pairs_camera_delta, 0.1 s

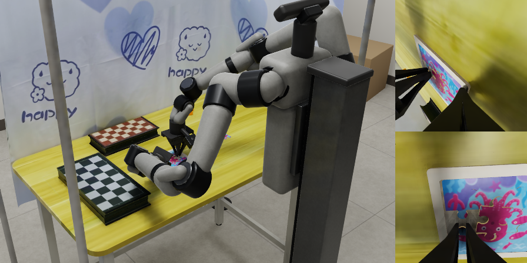R -71 78 1817, 0 88 48, -81 28 -52, 7. L -108 126 1734, 29 23 93, -47 88 -8, 0. Camera 969, 0 -87 -49

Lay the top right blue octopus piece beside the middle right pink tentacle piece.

R: position x=+0 y=-4 z=-2 grip=-7 | L: position x=+7 y=+24 z=+0 rotation rx=-2.9 ry=+0.1 rz=-0.4
